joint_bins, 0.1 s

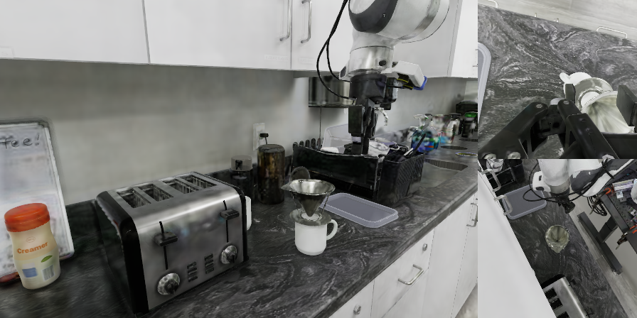R joints -3 -6 -10 -133 9 121 -30, 462 -74 259, -6 18 -98, -17 97 19, 45. Camera 173 513 390, 76 -60 -24, -63 -78 -3

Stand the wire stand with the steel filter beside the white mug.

128 132 127 131 133 128 121 117
